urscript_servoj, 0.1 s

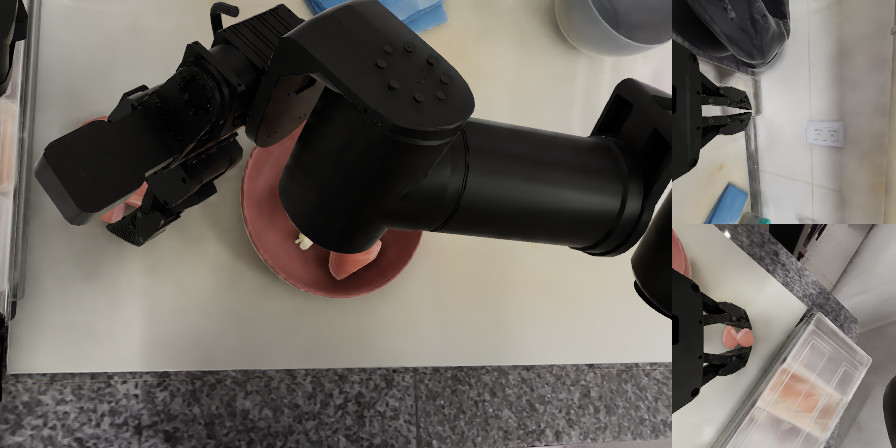R joints -49 -9 83 -99 20 49 71, 293 144 28, -15 29 -94, 84 55 4, 32. L joints 19 9 5 -138 8 40 -6, 487 231 188, 95 -13 -28, -14 -99 -2, 4. Camera 147 193 716, 17 -35 -92, -6 -94 34
servoj([-0.8625, -0.1540, 1.4464, -1.7249, 0.3446, 0.8577, 1.2374]) # right
rq_move(169) # right
servoj([0.3399, 0.1567, 0.0886, -2.4021, 0.1388, 0.6895, -0.0999]) # left
rq_move(244) # left

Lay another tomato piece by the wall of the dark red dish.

servoj([-0.8946, -0.1590, 1.4350, -1.7845, 0.3447, 0.9049, 1.2839]) # right
rq_move(184) # right
rq_move(245) # left
